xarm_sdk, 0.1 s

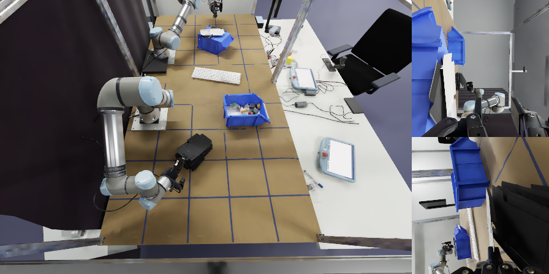R 297 -768 143, 50 82 -27, -19 -21 -96, 1. L 537 697 233, 15 -99 8, 4 8 100, 35. Camera 421 -1131 1018, 0 49 -87, 100 -1 -1
right.set_servo_cartesian([297.1, -768.2, 142.6, -105.9, 2.8, -32.3])
right.set_gripper_position(11)
left.set_servo_cartesian([536.9, 696.6, 233.1, 85.6, 3.0, 8.2])
left.set_gripper_position(343)

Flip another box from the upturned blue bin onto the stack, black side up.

right.set_servo_cartesian([294.0, -768.2, 124.6, -105.8, 2.8, -32.3])
right.set_gripper_position(0)
left.set_servo_cartesian([536.9, 696.6, 233.0, 85.6, 3.0, 8.2])
left.set_gripper_position(345)
